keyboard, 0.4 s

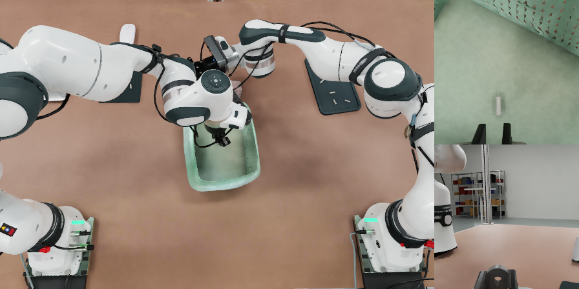R -146 890 557, -90 0 -44, -44 1 90, 22. L -7 968 384, 1 100 -2, 52 -2 -85, 18. Camera 1035, 0 94 35, 100 1 0

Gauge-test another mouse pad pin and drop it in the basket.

R> x22 L> a32 r69 w12 q7 z12
